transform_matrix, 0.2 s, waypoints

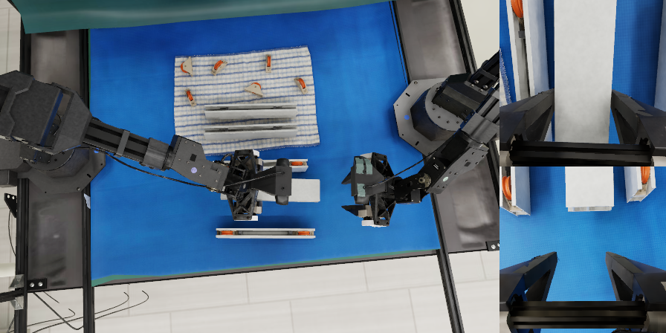R -180 -201 88, 7 54 -84, 99 -14 -1, 49. L -145 -3 65, 0 -38 -92, -99 12 -4, 51. Camera -284 25 959, 21 -1 -98, -10 -100 -1
right matrix: 0.121 0.990 0.071 -0.180 0.831 -0.140 0.538 -0.201 0.543 -0.006 -0.840 0.088; gripper: 0.049
left matrix: -0.129 -0.992 -0.005 -0.145 -0.916 0.121 -0.382 -0.003 0.380 -0.045 -0.924 0.065; gripper: 0.051

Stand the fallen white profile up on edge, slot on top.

right matrix: 0.147 0.989 -0.004 -0.156 0.844 -0.123 0.522 -0.194 0.516 -0.080 -0.853 0.100; gripper: 0.050
left matrix: -0.140 -0.990 -0.017 -0.136 -0.909 0.136 -0.394 0.003 0.392 -0.040 -0.919 0.098; gripper: 0.036
